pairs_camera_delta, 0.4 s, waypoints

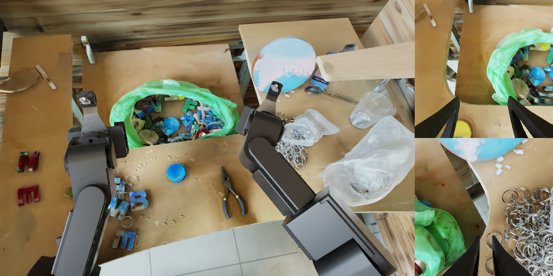R 131 -34 764, 10 -8 99, 93 35 -6, 15. L -230 -12 649, -21 -29 93, 97 -14 17, 60. Camera 750, 10 -43 -90

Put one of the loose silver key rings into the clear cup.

R: position x=-4 y=+9 z=+15 rotation rx=-1.3 ry=-0.1 rz=+0.0 grip=-1 | L: position x=+0 y=+0 z=+0 rotation rx=-0.1 ry=+0.1 rz=+0.0 grip=+1
